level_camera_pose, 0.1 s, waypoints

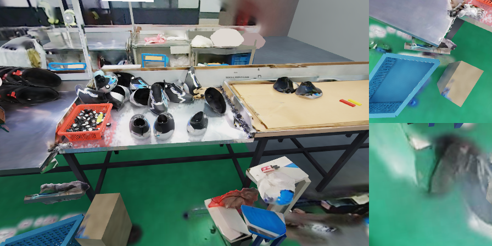R 424 965 186, -2 95 32, 100 1 3, 84. L -660 391 453, -22 89 40, 87 -1 49, 84. Base. Head 0 37. Camera 680, 0 60 80, 100 -1 0
R606741296498595532600501503084 L335598363478589540587499549084 B500500500 E500500

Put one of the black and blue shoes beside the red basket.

L335598363478589541588499548084 B519497478
